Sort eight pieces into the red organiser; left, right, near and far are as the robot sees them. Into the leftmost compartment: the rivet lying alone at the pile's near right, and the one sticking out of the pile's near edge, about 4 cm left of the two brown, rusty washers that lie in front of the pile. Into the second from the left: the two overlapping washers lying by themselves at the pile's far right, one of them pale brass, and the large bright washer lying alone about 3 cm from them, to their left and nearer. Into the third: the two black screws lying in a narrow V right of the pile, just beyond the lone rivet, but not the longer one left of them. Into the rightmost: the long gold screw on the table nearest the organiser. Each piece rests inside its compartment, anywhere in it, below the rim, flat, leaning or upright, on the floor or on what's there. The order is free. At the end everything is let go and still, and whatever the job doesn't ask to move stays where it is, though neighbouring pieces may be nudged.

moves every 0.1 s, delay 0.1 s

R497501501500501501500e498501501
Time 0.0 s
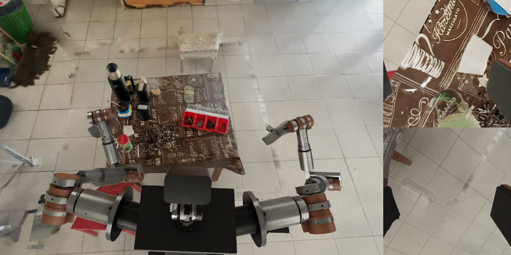C564 R622806390500596528578483560072e656783319 L396808399498596526580486559072e424788329

R489506503498503503500e492502504 L504499500
R474511507496506507500e483503509 L504499500
R459514511494508510500e474504514 L502499500
R445516513492509512500e466504519
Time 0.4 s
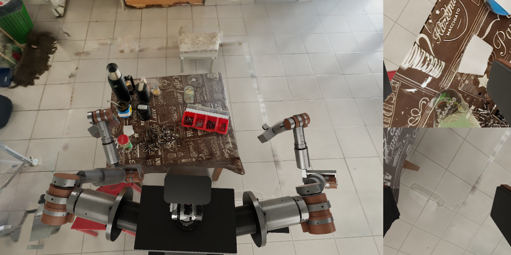C564 R614809393493597525583491555072e650783322 L396808399498596526580486559072e424788329

R431516513490510513500e459502522
R419515512489510513500e453498525
R408513509488510511500e447494527
R401510503487509509500e442489528
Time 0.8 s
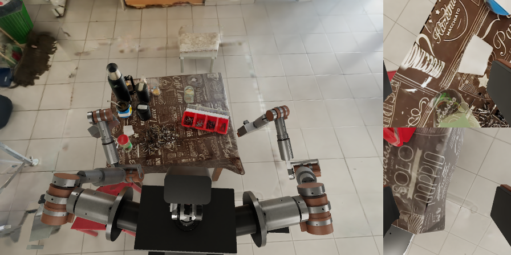C564 R583815400477596513590516541072e633783332 L396808399498596526580486559072e424788329

R397505498488508506500e440482528
R398502492489508502500e438476527
R403500486491507498500e437470525
R411498483494506494500e439465521
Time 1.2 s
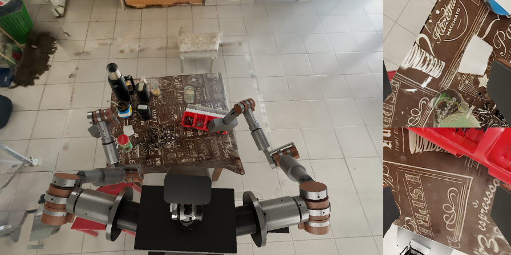C564 R540818400470595500593529523072e608775344 L396808399498596526580486559072e424788329

R422496483497507491500e441461518
R435495484500507490500e445460512
R448496487504507489500e451461507
R460495493507507489500e456462503
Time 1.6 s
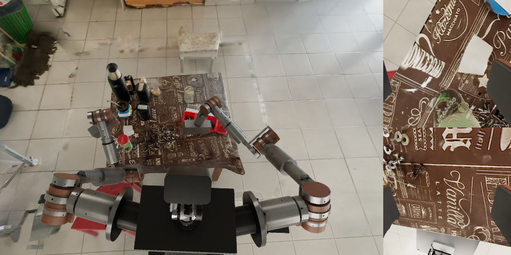C564 R509817394481598499598519511072e585760351 L396808399498596526580486559072e424788329

R471494498508507490500e462465500
R480494502509507491500e469469498
R486494504508506493500e476475497
R492494505507505495500e483482497
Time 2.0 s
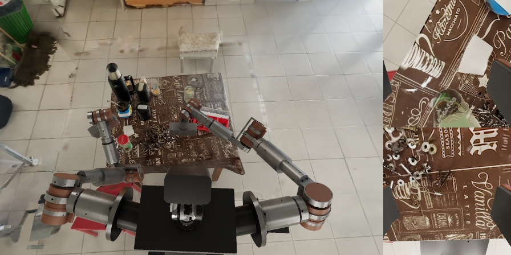C564 R496815394495599510600504501072e570746352 L396808399498596526580486559072e424788329

R497496504504503497500e491490498
R500499502e498497500
hold
R502502500
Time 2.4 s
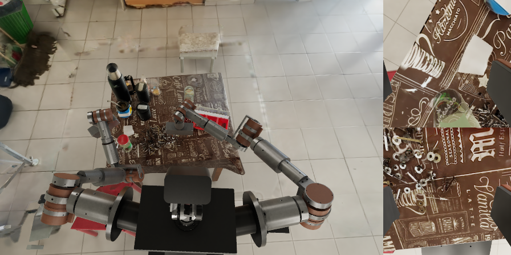C564 R494814395499599515600501497072e565741352 L396808399498597526580486559072e424788329

R502502500
R502501500
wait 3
R501506500500500500460
R502512500500500500460
R502515500500500500476
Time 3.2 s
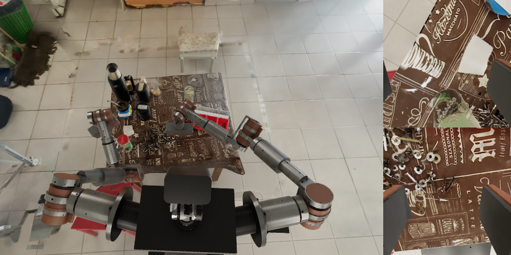C564 R495815395499599515600501498045e565742351 L396808399498597526580486559072e424788329

R501514500500500500492
R501509499
R501509499
R501510500
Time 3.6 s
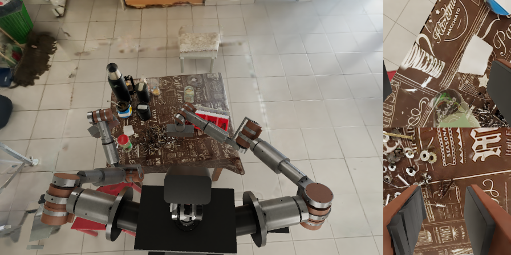C564 R495820395500599515600501497030e565744350 L396808399498597526580486559072e424788329

R501511500
R501510500
R501509499
R501507499
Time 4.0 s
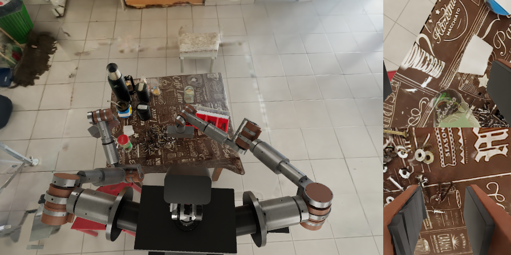C564 R496824395500599515600501497030e565745350 L396808399498597526580486559072e424788329

R501505500
R501505500
R501506500
R501506500
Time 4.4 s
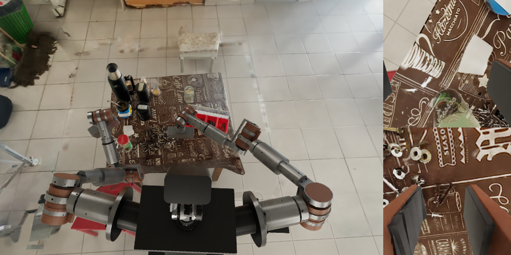C564 R496827395500599515600501497030e565746349 L396808399498597526580486559072e424788329

R500505500
R500504500
R500504500
R500503500
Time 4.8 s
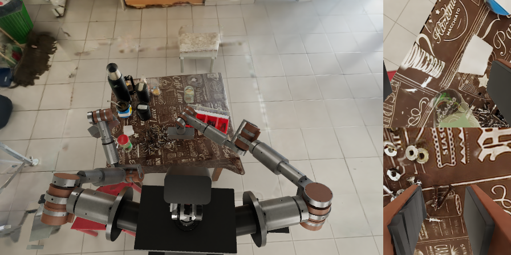C564 R496829396500599515600501497030e565746349 L396808399498597526580486559072e424788329

R501503499
R501503499
R500503500
R500502500
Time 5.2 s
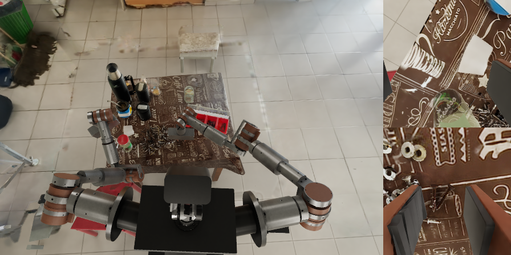C564 R496830395500599515600501497030e565747348 L396808399498597526580486559072e424788329

R500502500
R500502500
R500502500
R500502500
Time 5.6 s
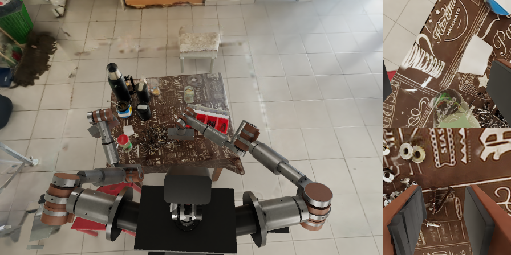C564 R497831396500599515600501497030e564747348 L396808399498597526580486559072e424788329

R500503500
R501503500
R501502499
R500502500
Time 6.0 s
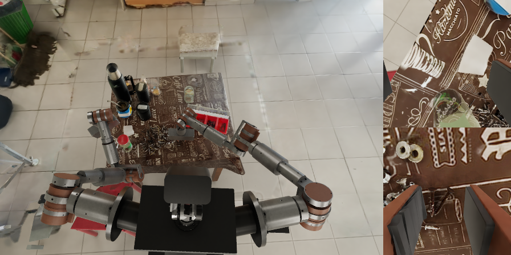C564 R497832395500599515600501497030e564747348 L396808399498597526580486559072e424788329

hold
hold
hold
hold
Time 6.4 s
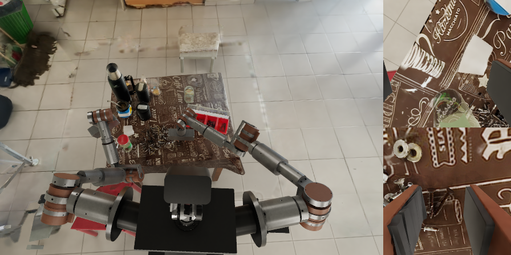C564 R497833395500599515600501497030e564747348 L396808399498597526580486559072e424788329

R500501500
R499502500
R499502500
R499502500
R499502500
R499502500
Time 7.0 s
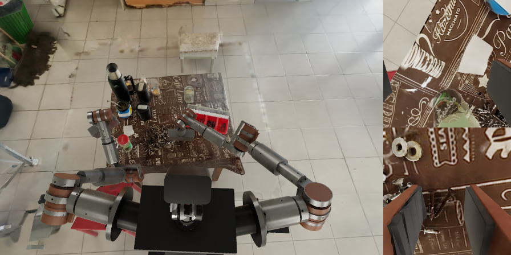C564 R496834395500599515600500497030e563747347 L396808399498597526580486559072e424788329

R499502500
R500503500
R500503500
R500502500
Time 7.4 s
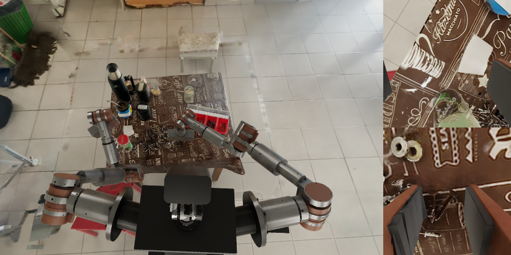C564 R496835395500599515600500497030e562747347 L396808399498597526580486559072e424788329

R500502499
R500503499
hold
R500502500
